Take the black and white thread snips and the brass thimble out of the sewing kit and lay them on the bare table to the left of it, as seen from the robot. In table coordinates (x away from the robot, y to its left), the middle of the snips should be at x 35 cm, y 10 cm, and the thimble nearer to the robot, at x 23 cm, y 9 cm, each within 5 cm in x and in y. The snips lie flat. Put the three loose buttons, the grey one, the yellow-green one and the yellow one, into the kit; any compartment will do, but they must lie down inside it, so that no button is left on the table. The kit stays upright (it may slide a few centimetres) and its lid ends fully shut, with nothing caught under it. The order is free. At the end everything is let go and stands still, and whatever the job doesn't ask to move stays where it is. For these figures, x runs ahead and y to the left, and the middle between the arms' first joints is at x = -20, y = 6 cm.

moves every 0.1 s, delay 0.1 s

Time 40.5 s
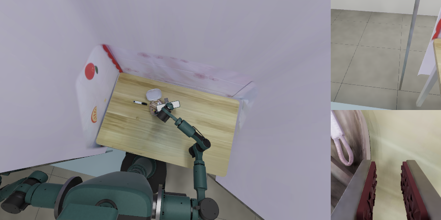C579 R507782314496598522598500520014e554725242 L333707284509539592600499490086e277710173

R550526508490509498500e503493504
R532516503494505499500e502496502
R511505501e502499500
hold
hold
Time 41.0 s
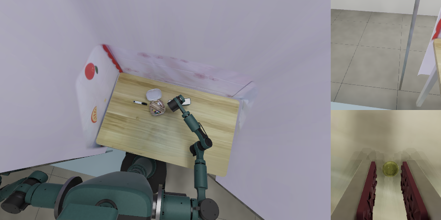C579 R525791317499600510599500510014e555722243 L333707284509539592600499490086e277710173

hold
hold
R500501500500500500517
R501503500500500500517
R501503500500500500505
R500503500
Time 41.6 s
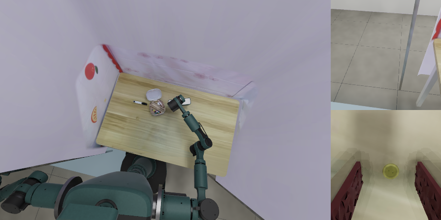C579 R525791317499599510599500510031e555722243 L333707284509539592600499490086e277710173

R500504500
R501504500
R501503500
R501503500
R500503500
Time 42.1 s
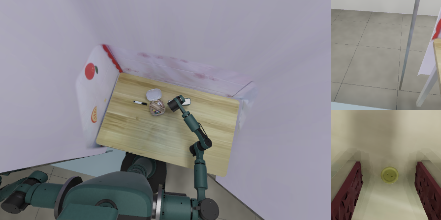C579 R525793317499600510599500510031e555723243 L333707284509539592600499490086e277710173

hold
hold
hold
hold
R500501500500500500491
R500501500500500500491
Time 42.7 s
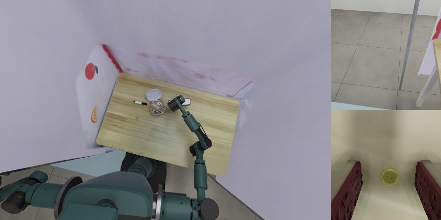C579 R525793317499600510599500511029e555723243 L333707284509539592600499490086e277710173

R501500500500500500482
R500500500500500500484
R500501500500501500492
hold
hold
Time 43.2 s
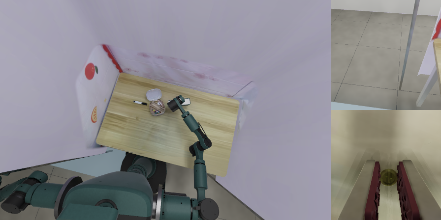C579 R524793317499599510599500511009e555723243 L333707284509539592600499490086e277710173

hold
R485490495503497501500
R470480490507495502500
R466478489508495502500
R466478489507495502500
R466477489507494501500
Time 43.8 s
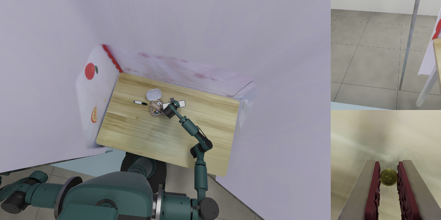C579 R512786313495598519599501517009e556726240 L333707284509539592600499490086e277710173

R465477489507494501500
R480487494504497501500
R496497499
hold
hold
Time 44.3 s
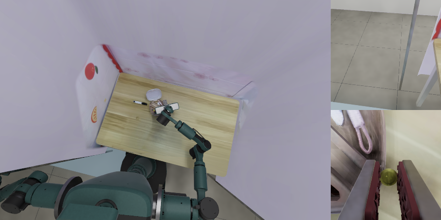C579 R501778310492596526597501524009e555728239 L333707284509539592600499490086e277710173

hold
R487504497503498500500e496505497
R456509488510493501500e486516489
R431509478514489504500e479522483
R441505479511491504500e483518486
R475501490505496502500e492507494
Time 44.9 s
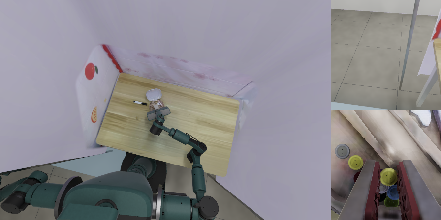C579 R482781304486591539594500533009e550733235 L333707284509539592600499490086e277710173

R495500498
R500500500
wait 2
R500502500
R501503500
R501503501
